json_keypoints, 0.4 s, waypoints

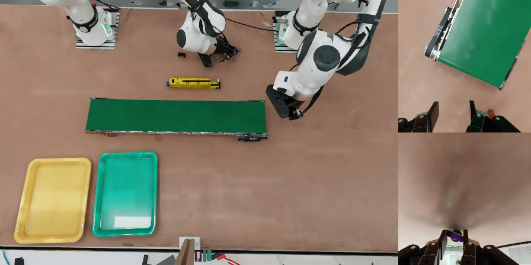R 80 201 18, -31 72 -62, -92 -40 0, 26. L 479 357 163, 0 0 -100, -91 -42 0, 47. Camera 865 19 1036, -32 1 -95, -1 100 1
{"right": {"points": [117.3, 114.2, 92.5, 101.4, 210.0, 18.2, 58.8, 191.6, 18.1]}, "left": {"points": [478.5, 357.2, 283.5, 448.2, 343.3, 163.4, 509.0, 371.4, 163.5]}}

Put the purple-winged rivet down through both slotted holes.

{"right": {"points": [123.1, 104.4, 139.3, 96.1, 194.1, 63.7, 78.3, 185.1, 61.9]}, "left": {"points": [478.5, 357.3, 283.4, 448.1, 343.4, 163.4, 509.0, 371.6, 163.5]}}
